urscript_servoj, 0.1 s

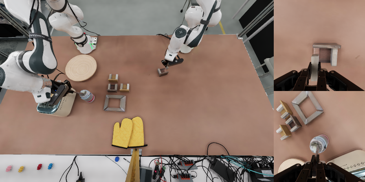R joints 37 18 -36 -101 21 105 -60, 574 -427 248, -17 16 -97, 80 -55 -23, 8. L joints -20 -11 -25 -164 -8 154 -53, 265 290 89, 1 0 -100, 29 -96 0, 17. Camera 828 28 931, -35 -1 -94, 0 100 -1
servoj([0.6431, 0.3063, -0.6317, -1.7699, 0.3584, 1.8262, -1.0555]) # right
rq_move(233) # right
servoj([-0.3513, -0.1966, -0.4297, -2.8696, -0.1463, 2.6912, -0.9238]) # left
rq_move(206) # left

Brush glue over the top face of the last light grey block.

servoj([0.6220, 0.3579, -0.6044, -1.8175, 0.4172, 1.9189, -1.1062]) # right
rq_move(255) # right
rq_move(255) # left
